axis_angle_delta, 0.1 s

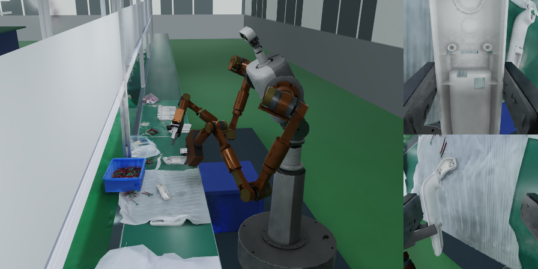R 625 -113 153, 29 73 -62, 2 -65 -76, 57. L 565 48 108, 35 -55 -76, 5 -80 60, 34. Base. Camera 628 1772 868, -8 -94 -34, -100 8 0

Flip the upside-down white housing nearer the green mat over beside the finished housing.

right position: 0.6 1.1 0.2; rotation: 1.00 0.07 0.05 14.1; gripper: 5.6
left position: 0.4 -1.4 1.5; rotation: -1.00 -0.06 -0.05 14.2; gripper: 2.9
base: 0.0 0.0 0.0
